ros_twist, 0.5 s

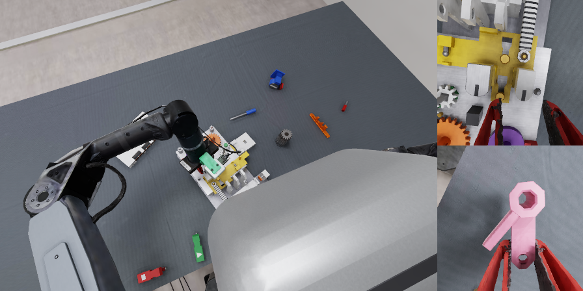R 162 -308 60, 11 29 -95, 85 46 24, 16. L 355 39 134, -29 -9 -95, -35 94 2, 31. Camera 169 76 773, 34 -15 -93, -40 -91 0

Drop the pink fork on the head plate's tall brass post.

right_twist: {linear: {x: 0.141, y: 0.146, z: 0.125}, angular: {x: -0.18, y: -0.96, z: 1.27}}
right_gripper: {position: 0.000}
left_twist: {linear: {x: 0.041, y: -0.019, z: 0.059}, angular: {x: 0.20, y: 0.69, z: 1.37}}
left_gripper: {position: 0.038}
